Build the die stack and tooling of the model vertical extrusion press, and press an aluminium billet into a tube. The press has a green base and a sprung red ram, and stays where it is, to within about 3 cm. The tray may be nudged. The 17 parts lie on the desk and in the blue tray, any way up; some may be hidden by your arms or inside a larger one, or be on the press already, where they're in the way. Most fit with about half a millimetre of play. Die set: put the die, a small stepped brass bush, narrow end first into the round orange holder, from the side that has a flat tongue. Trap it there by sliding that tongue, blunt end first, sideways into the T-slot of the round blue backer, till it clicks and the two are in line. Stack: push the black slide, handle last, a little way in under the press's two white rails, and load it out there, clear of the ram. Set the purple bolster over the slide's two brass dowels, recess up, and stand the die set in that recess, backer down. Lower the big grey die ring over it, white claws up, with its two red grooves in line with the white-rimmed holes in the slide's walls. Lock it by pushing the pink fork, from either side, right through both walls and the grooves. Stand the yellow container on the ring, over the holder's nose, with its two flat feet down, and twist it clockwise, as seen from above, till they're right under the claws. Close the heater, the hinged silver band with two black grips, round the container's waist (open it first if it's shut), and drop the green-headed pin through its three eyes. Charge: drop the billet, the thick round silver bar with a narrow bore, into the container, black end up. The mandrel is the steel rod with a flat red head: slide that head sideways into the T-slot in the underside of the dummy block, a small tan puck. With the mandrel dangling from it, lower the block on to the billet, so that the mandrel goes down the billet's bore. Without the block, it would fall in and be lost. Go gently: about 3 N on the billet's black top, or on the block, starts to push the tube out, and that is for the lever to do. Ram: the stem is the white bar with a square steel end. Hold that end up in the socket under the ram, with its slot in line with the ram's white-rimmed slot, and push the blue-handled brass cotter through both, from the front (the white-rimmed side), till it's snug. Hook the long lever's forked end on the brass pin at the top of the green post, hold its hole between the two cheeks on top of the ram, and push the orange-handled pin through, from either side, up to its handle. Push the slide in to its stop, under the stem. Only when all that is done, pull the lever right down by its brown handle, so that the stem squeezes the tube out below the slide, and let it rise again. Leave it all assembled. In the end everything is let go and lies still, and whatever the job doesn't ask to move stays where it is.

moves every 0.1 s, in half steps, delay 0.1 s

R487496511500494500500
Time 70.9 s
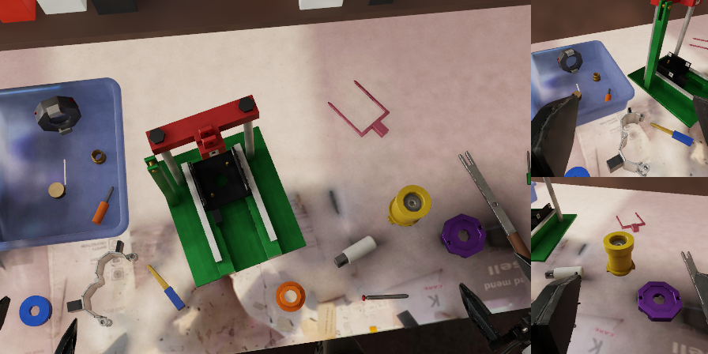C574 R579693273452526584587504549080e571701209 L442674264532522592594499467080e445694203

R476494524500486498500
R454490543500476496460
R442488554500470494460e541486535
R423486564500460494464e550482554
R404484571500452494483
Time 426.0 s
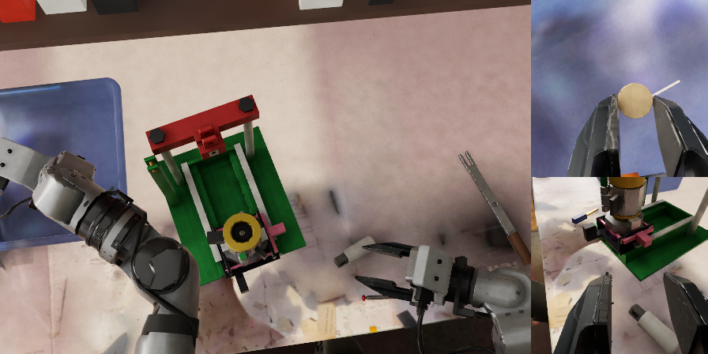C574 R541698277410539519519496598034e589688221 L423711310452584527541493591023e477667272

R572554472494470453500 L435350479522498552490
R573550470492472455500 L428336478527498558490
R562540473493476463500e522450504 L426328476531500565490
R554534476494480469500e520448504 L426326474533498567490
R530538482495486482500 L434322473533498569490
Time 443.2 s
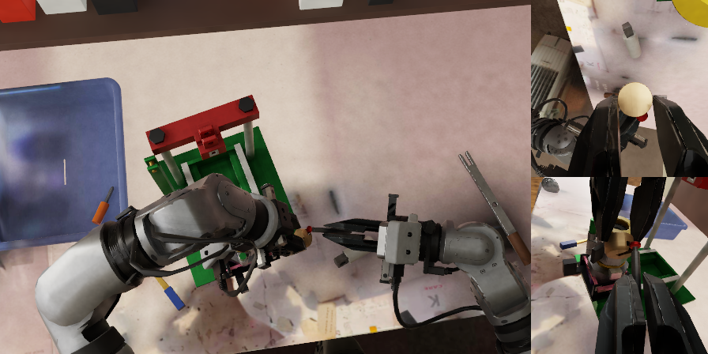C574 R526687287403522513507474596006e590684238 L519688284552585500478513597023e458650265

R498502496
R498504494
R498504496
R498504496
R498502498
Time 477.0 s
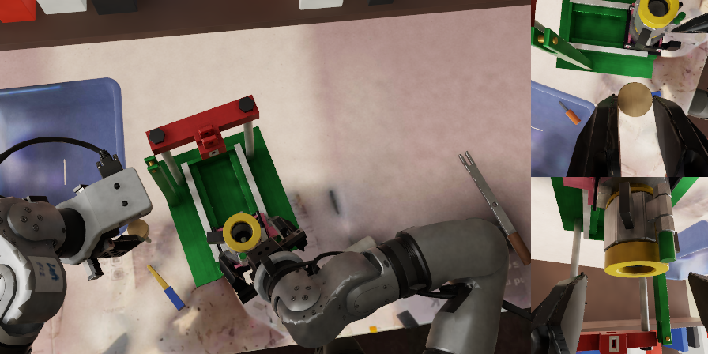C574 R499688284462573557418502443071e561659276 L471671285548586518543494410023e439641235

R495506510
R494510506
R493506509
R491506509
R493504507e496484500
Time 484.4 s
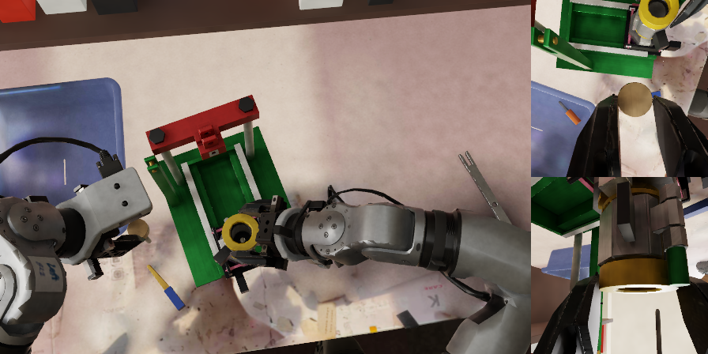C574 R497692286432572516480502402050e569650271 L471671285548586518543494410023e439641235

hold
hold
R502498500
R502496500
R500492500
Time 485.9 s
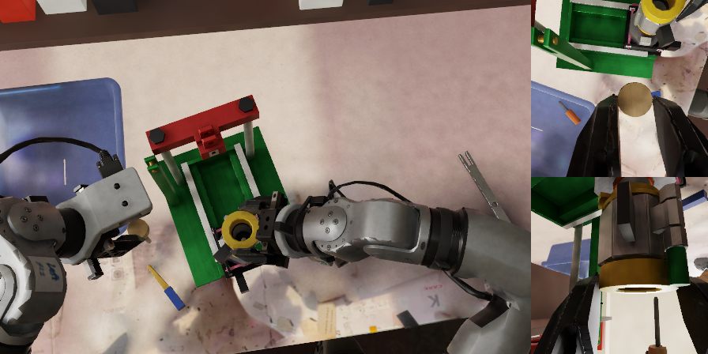C574 R497686286433572515480502402050e569647270 L471671285548586518543494410023e439641235

R500472504
R498470502500500500490
R498470502
R498468502
R498468502
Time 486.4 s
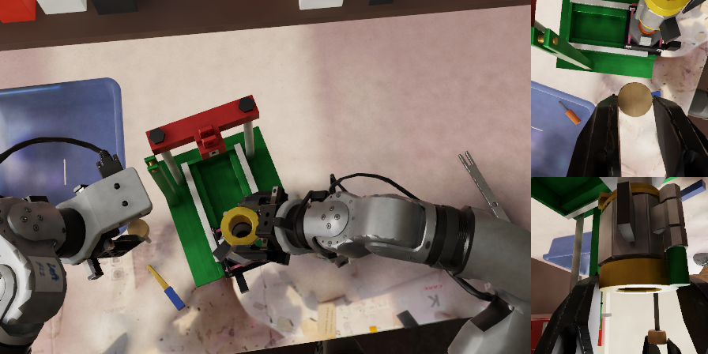C574 R497681286433573515481503402050e568644269 L471671285548586518543494410023e439641235

R498466502
R500466502
R500464502
R500462502
R498472502
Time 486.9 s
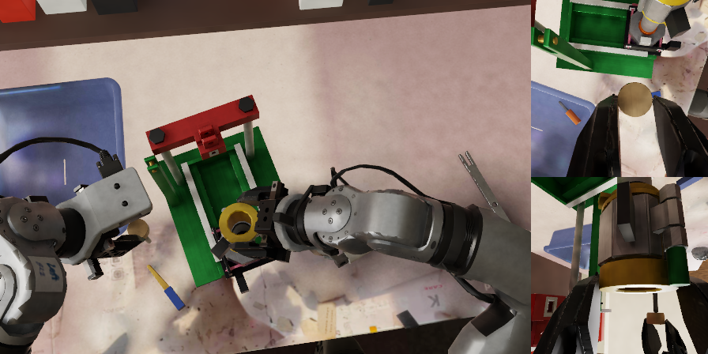C574 R497676286433573515481503402050e568641269 L471671285548586518543494410023e439641235

R500484502
R500492502
R498492502
R498492502
R498492502
R498492502
R498492502
R498492502
R498492502
R498492502
R498492502
R500494502
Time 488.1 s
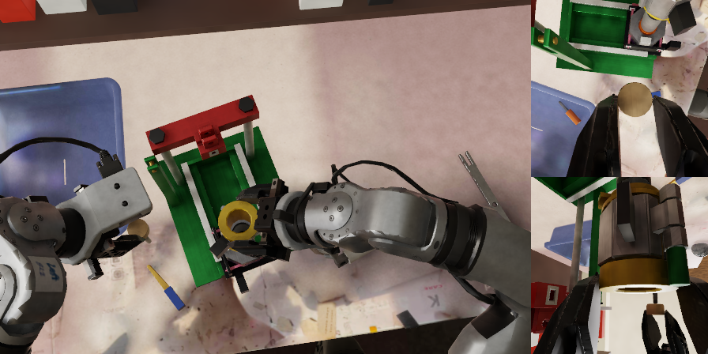C574 R497674286433573515481502402050e568639268 L471671285548586518543494410023e439641235

R500496502
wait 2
R512490503
R522480506
R539490517502506500490
R550506526502508498490
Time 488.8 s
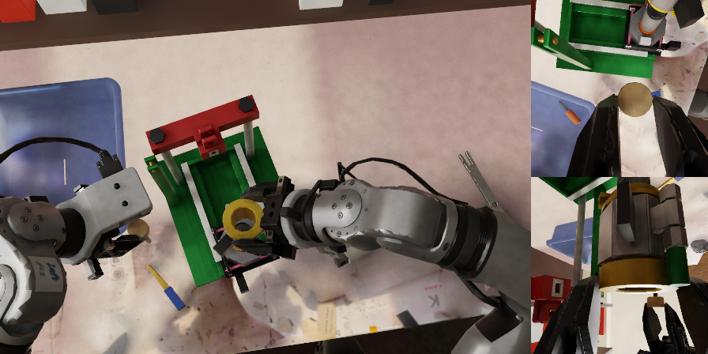C574 R500671287432572515480501402050e571640266 L471671285548586518543494410023e439641235

R569528538502514498490
R579542542500514498490
R594552554502520498490
R604556558502520498490
R611560563504522498490
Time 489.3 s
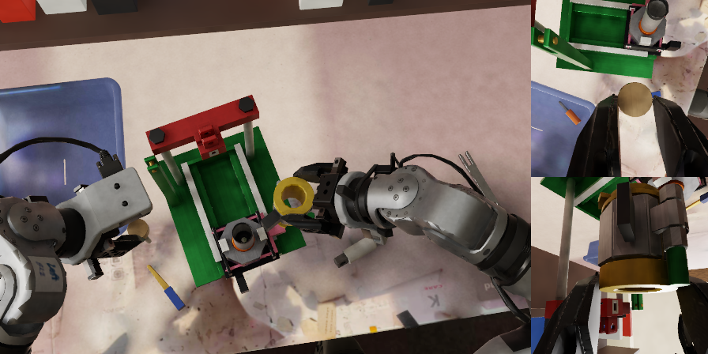C574 R518679297435572525465500407050e580644260 L471671285548586518543494410023e439641235

R613558565504520498490
R611556567504522498490
R611554565504522498490
R600550558504520498490
R590546551504518498490
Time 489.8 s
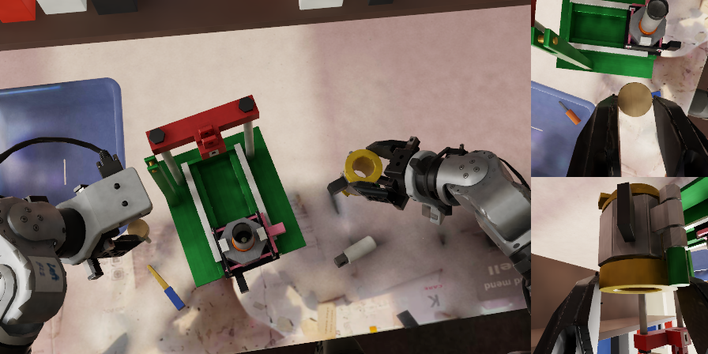C574 R542692310441572536449501414050e586650255 L471671285548586518543494410023e439641235

R563546537502512500490
R540552523502506500490
R517548509
R508542503
R502524500
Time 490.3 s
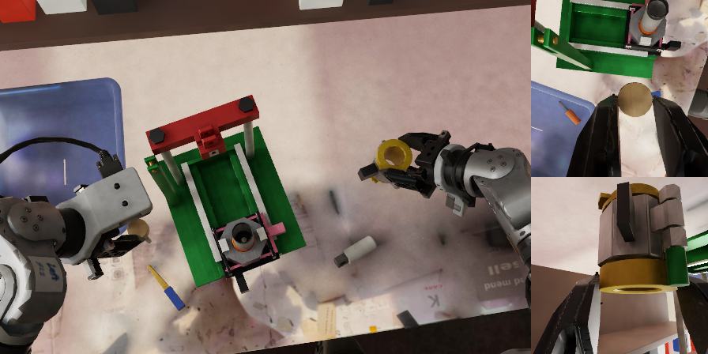C574 R550701315442571540444501417050e587654256 L471671285548586518543494410023e439641235

R500514500
R500506500
R500506498
R500506496
R500506496
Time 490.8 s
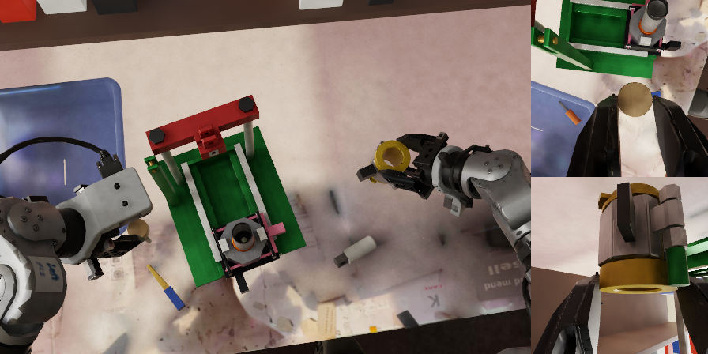C574 R550702316442571541444501417050e586655257 L471671285548586518543494410023e439641235

R500504496
R500506496
R500506496
R500504496
R500504496
R500506496
R500506496
R500508496
R500514496
R500516498
R500518498
R500516498
R500514498e496492506
R500514498498500496490e493490507
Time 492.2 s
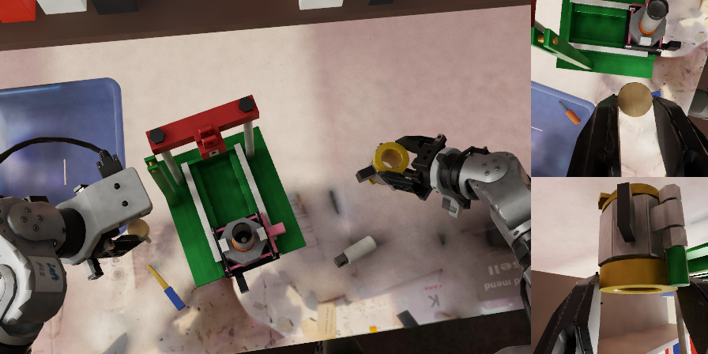C574 R550705316443571540444502417050e586656257 L471671285548586518543494410023e439641235

R502518496
R500520494
R498512498
R498512498
R500512496
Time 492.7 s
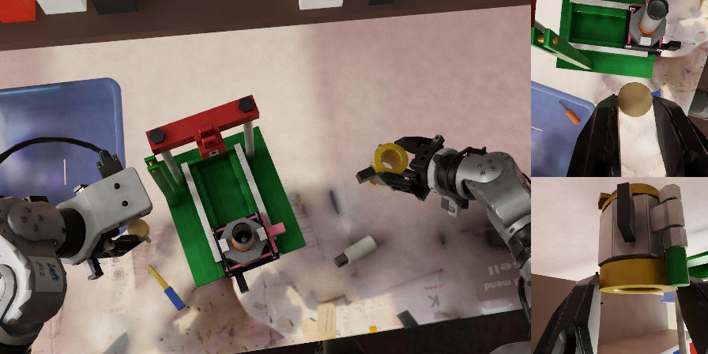C574 R551707316444573540444503417050e585655258 L471671285548586518543494410023e439641235

R500508496
R500506496e496494504
R500506496
R500506496
R500506498
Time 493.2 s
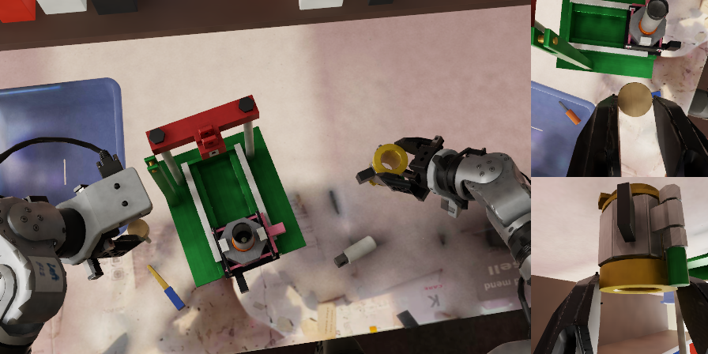C574 R551708316444573540444503417050e585654259 L471671285548586518543494410023e439641235

R498504498
hold
R498504498
R498502498
R498502498
R498504496
R498502498
R498504496
R498504498
R498502498
R498502498500500500514
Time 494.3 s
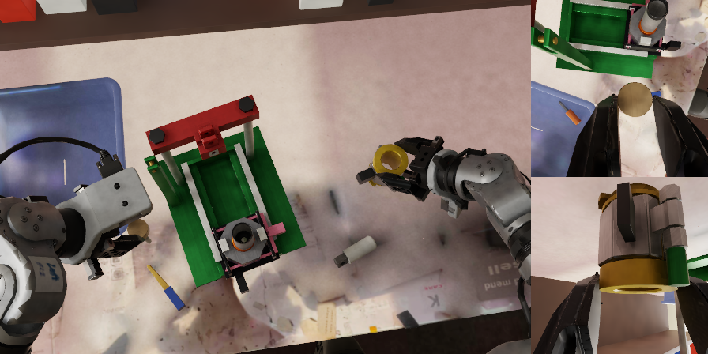C574 R551708316444573540444503417050e585654259 L471671285548586518543494410023e439641235

R498504496498500500514
R498502496498500500512
R498504496
R498506494
R500508494
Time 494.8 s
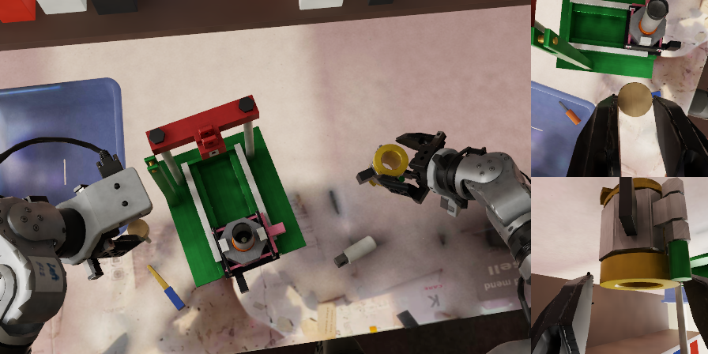C574 R551707316444572541444503417062e585654258 L471671285548586518543494410023e439641235

R500506494
R500506494
R500508494
R500508494
R500506494
R500506494
R500508494
R500506494
R500506494
R500506494
R500508494
R500506494
R500506494
R498506494
R502502494
R505496492
R511486489
R513480485
R518474481
R518470479
R520464481
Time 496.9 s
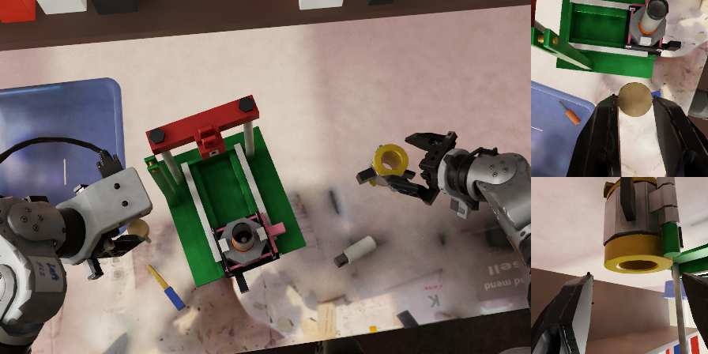C574 R554701314444572541443503418062e587651255 L471671285548586518543494410023e439641235

R515460483
R504462478496504502493
R494468473494508504493
R469482465489518509500
R447490462487528513500
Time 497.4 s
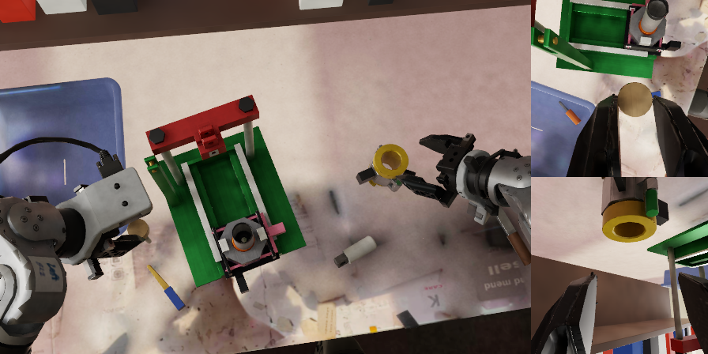C574 R555692311445571544439501421056e588647250 L471671285548586518543494410023e439641235

R416496447483530513500
R395498437479528508500
R376496426480510498500
R368494419481494488500
R368494417493474483500
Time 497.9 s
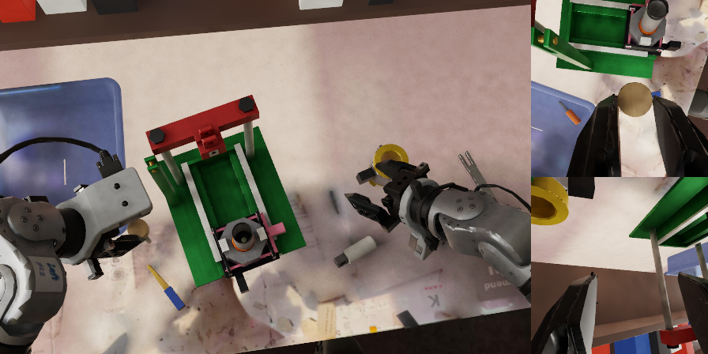C574 R532688300449573545428493431056e586644251 L471671285548586518543494410023e439641235

R374494420501466482500
R391496427509472491500
R401494436510482499500
R423500454510492505500
R435506465507496507500
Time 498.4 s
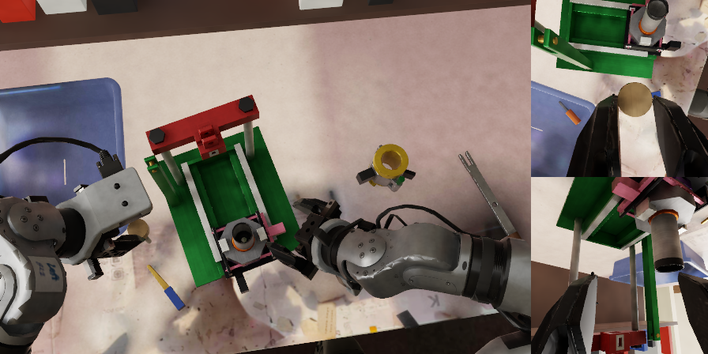C574 R507686285445574539444502417056e576642263 L471671285548586518543494410023e439641235

R459516487504500504500
R472526498
R490522505e491526517
R498514506e499520510
R502504504
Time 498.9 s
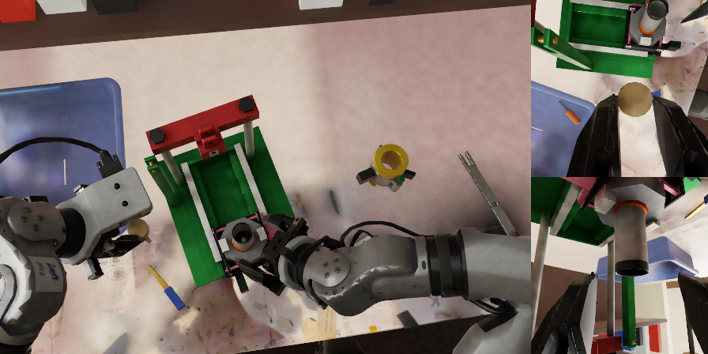C574 R501690283444573539443500418056e571644268 L471671285548586518543494410023e439641235

hold
R502504500
R502506498
R500506498
R500506498
R500506498
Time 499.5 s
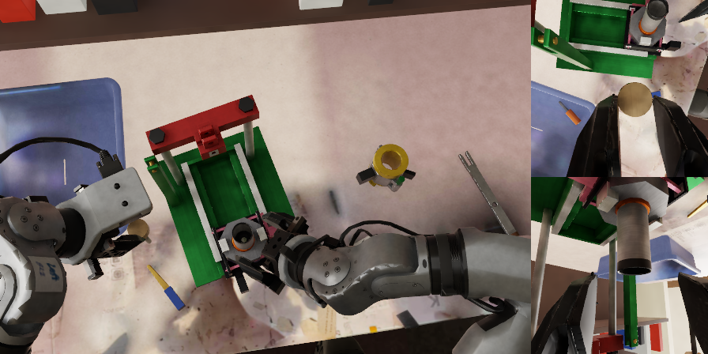C574 R501689284444572540443501418056e571645269 L471671285548586518543494410023e439641235

R502506498
R502506498
R502506498
R502504498
R498512500
R496516502
R494520504
R495516508
R496516506
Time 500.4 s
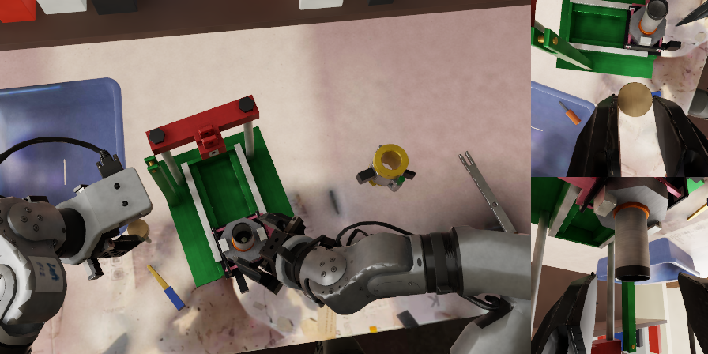C574 R500691284444573539444501417056e570646270 L471671285548586518543494410023e439641235

R496516506
R496516506
R496514506
R498512504
R498512502
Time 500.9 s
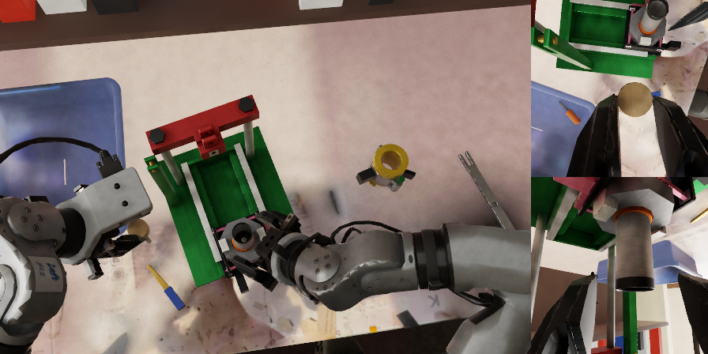C574 R499693285444572540444501417056e568648271 L471671285548586518543494410023e439641235

R498514502
R496514502
R498512504
R496512504500500500500
R496514504
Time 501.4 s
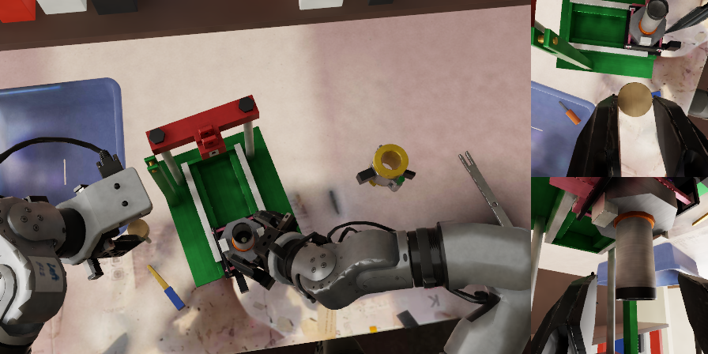C574 R498695286444572540443502418056e568649272 L471671285548586518543494410023e439641235

R496514502
R498512502
R498510500
R498508500
R498506500
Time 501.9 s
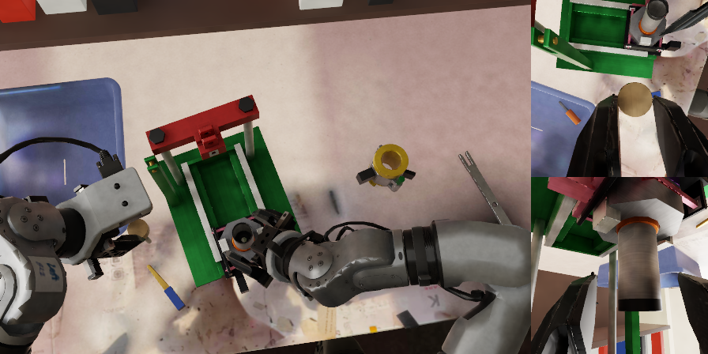C574 R497697286444572540443502418056e567650272 L471671285548586518543494410023e439641235

R498506498
R500506498
R500504498
R500504498
R500504498
R500504498
R500504498
R500504496
R500504498
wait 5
R500500498500498502460
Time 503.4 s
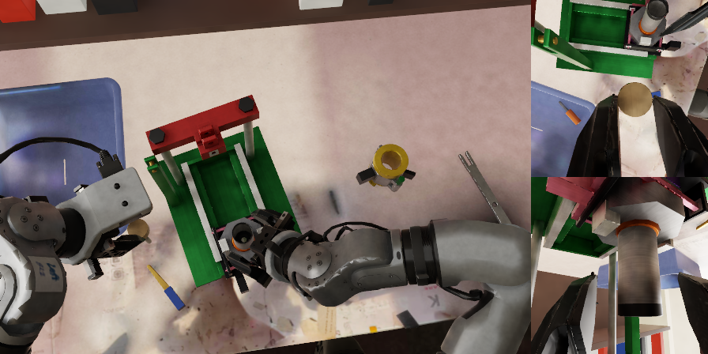C574 R497697286444573540443502418056e567650273 L471671285548586518543494410023e439641235

R500500498500498502460
R500500498500500500460
R500498500502500500473
R500498500500500500473
R500498500500500500473
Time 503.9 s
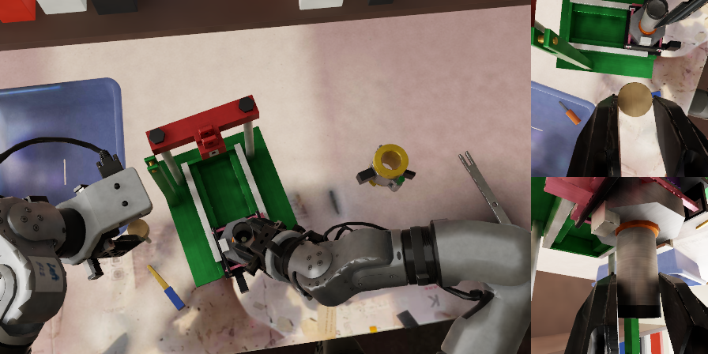C574 R497697286443572540444501417028e567650272 L471671285548586518543494410023e439641235

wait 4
R500496498
R500492498
R500486500
R502484500
R500482500
R500482500
R500480502
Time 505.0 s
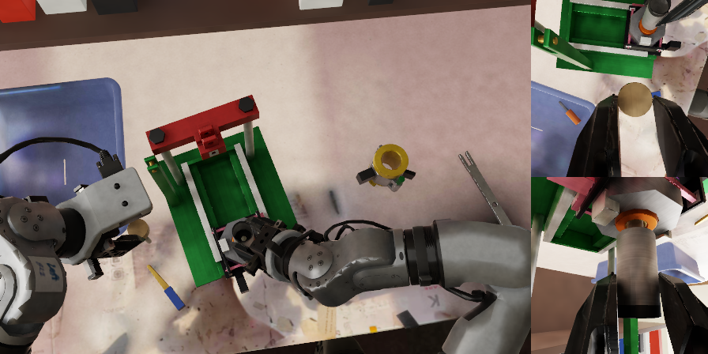C574 R497695286443572540444502417028e567649272 L471671285548586518543494410023e439641235

R500480502
R500478502
R500476502
R500474502
R500472504
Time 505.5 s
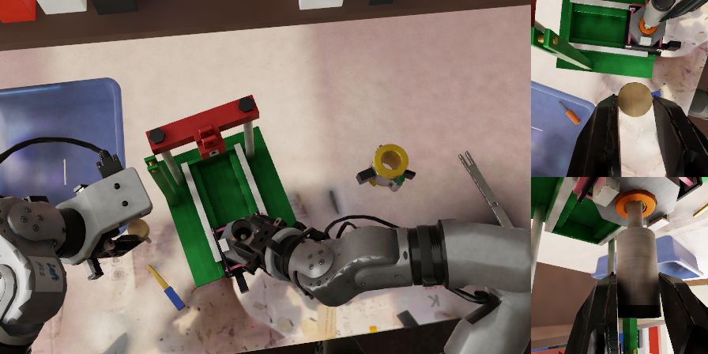C574 R497690286444572540444503417028e567645271 L471671285548586518543494410023e439641235

R500472504
R500470504
R500470502
R502468502
R502466502
